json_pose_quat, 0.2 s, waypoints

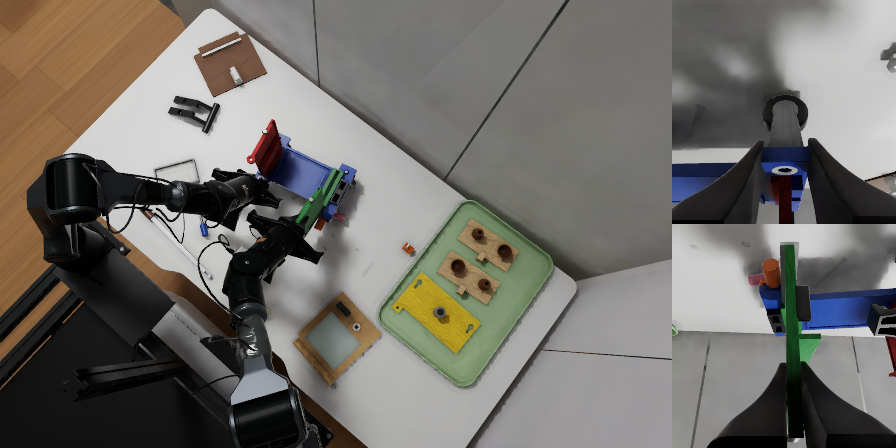R 332 -36 175, 70 9 -71, -13 99 0, 8. L 354 122 60, 49 11 -87, -22 98 0, 30. Camera 204 -239 1191, 16 14 -98, 64 -77 0
{"right": {"position": [0.332, -0.036, 0.175], "rotation": [0.381, -0.061, 0.922, 0.023], "gripper": 0.008}, "left": {"position": [0.354, 0.122, 0.060], "rotation": [0.257, -0.107, 0.960, 0.031], "gripper": 0.030}}

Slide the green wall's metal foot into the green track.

{"right": {"position": [0.337, -0.037, 0.175], "rotation": [0.383, -0.076, 0.920, 0.032], "gripper": 0.000}, "left": {"position": [0.351, 0.118, 0.059], "rotation": [0.258, -0.087, 0.962, 0.032], "gripper": 0.000}}
